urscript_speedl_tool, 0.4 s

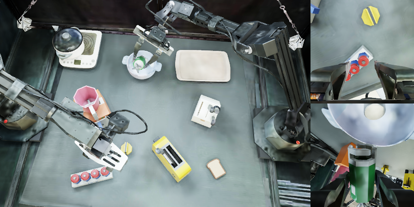R -42 755 505, -53 61 -59, 84 34 -41, 38. L -142 771 156, 0 100 -1, 86 -1 -50, 41. Camera 877, 2 91 41, 100 -2 0

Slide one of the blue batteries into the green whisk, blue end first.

speedl(in_tool([0.010, -0.005, -0.009, 0.01, -0.30, 0.17]), a=5) # right
rq_move(255) # right
speedl(in_tool([-0.078, -0.028, 0.013, -0.01, 0.01, 0.54]), a=5) # left
rq_move(78) # left
